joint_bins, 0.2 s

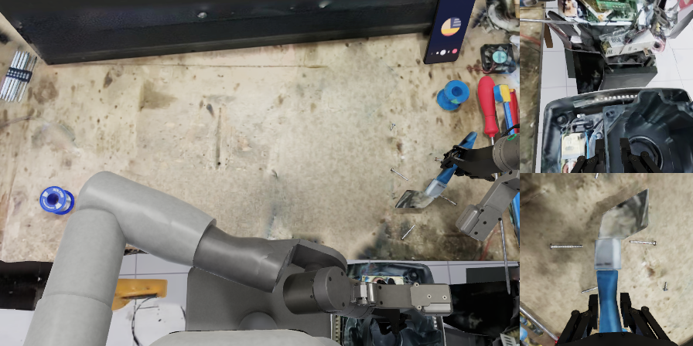R joints 119 84 -126 -106 -12 -43 62, 359 -364 81, 13 17 -98, 40 89 21, 24. L joints -64 0 95 -112 -94 43 27, 106 -259 62, -16 -70 -69, -98 6 17, 16. Camera 163 -5 866, 23 0 -97, -1 -100 0

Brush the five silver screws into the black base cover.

128 133 128 124 123 126 126 0 135 126 129 128 136 132 134 0
